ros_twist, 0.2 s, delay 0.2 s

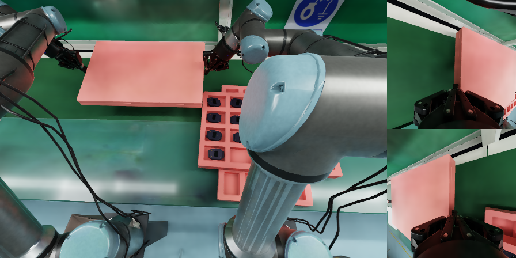R 650 -20 130, 1 49 -87, -1 -87 -49, 0. L 649 520 132, 0 -49 -87, 1 -87 49, 0. Camera 77 -3 754, 43 4 -90, 4 -100 -3

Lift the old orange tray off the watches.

right_twist: {linear: {x: 0.015, y: 0.029, z: -0.050}, angular: {x: 0.00, y: 0.00, z: 0.00}}
right_gripper: {position: 0.000}
left_twist: {linear: {x: 0.014, y: 0.025, z: -0.051}, angular: {x: 0.00, y: 0.00, z: 0.00}}
left_gripper: {position: 0.000}
